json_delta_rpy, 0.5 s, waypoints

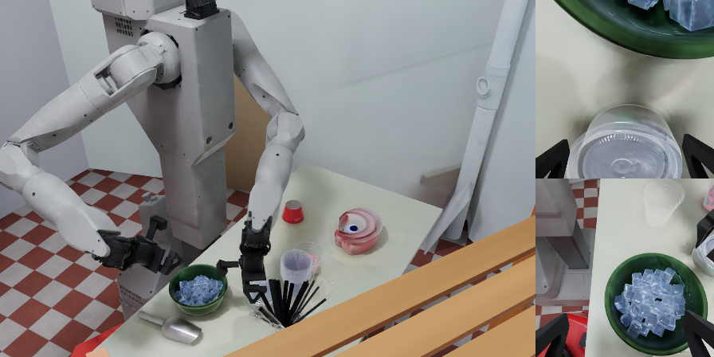R 270 -431 200, 1 76 -64, 100 -1 0, 89. L 462 -297 60, -7 -5 -100, -65 76 0, 89. Camera 1080 -1144 1175, -45 69 -56, 84 55 0

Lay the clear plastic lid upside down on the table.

{"right": {"position": {"x": 0.1, "y": -0.2, "z": 0.1}, "rotation": {"roll": 0.0, "pitch": -0.1, "yaw": -0.1}, "grip": 1.00}, "left": {"position": {"x": 4.4, "y": -2.4, "z": -4.9}, "rotation": {"roll": 0.0, "pitch": -0.3, "yaw": 0.0}, "grip": 1.00}}
